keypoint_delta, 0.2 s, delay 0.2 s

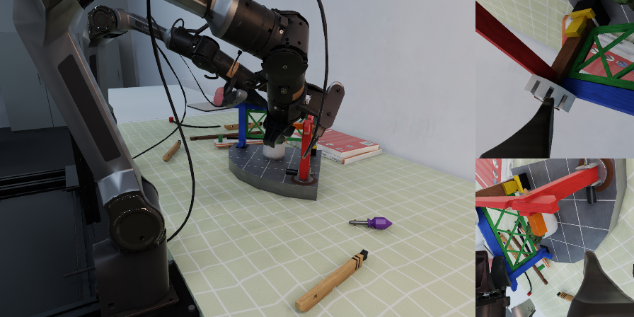R 91 155 593, 11 69 72, -42 69 -59, 29. L 91 144 874, 81 57 15, -45 44 78, 77. Camera 337, 0 34 94, 100 0 0

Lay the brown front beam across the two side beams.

R500500500502496503498503497 L499469537498512483516459530
